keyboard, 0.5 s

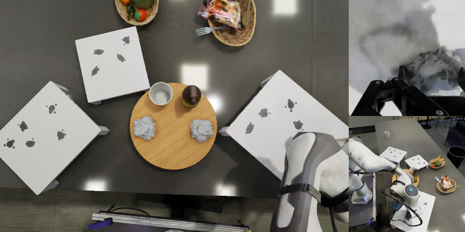R 389 742 -42, 1 100 3, -74 -1 67, 76. Camera 899, -1 100 8, 100 1 0

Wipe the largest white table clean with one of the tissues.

> a32 r1 w84 x40
